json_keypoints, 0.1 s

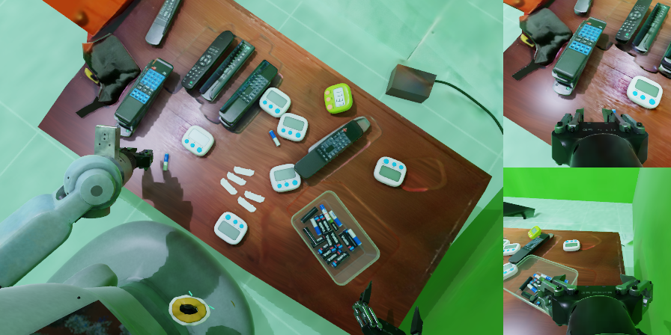R 420 -320 146, 78 24 -58, 28 -96 -3, 103. L 255 307 54, 31 26 -91, 62 -78 -1, 35. Camera 282 -40 1012, 13 13 -98, 70 -71 0
{"right": {"points": [326.2, -349.3, 215.3, 403.0, -261.1, 147.9, 437.1, -379.7, 144.6]}, "left": {"points": [218.1, 276.1, 163.2, 272.7, 285.7, 53.3, 238.2, 329.0, 53.8]}}

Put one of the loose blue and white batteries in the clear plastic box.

{"left": {"points": [224.3, 255.9, 170.0, 274.4, 261.1, 57.8, 239.6, 303.1, 57.4]}}
